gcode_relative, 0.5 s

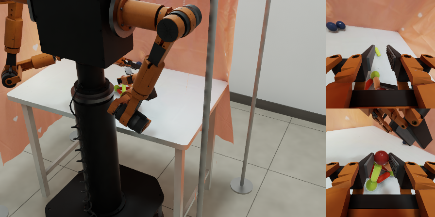R 387 112 89, 56 69 -46, 80 -59 8, 34. L 473 96 118, 67 -53 -52, -36 -84 40, 27. Camera -1054 -867 1056, 74 39 -55, 47 -88 0

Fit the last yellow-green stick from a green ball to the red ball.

T1 G91 G1 X0.0 Y0.0 Z0.0 A0.0 B0.0 C0.0 S28.2
T2 G91 G1 X7.8 Y-4.4 Z11.3 A3.0 B5.7 C3.3 S28.2
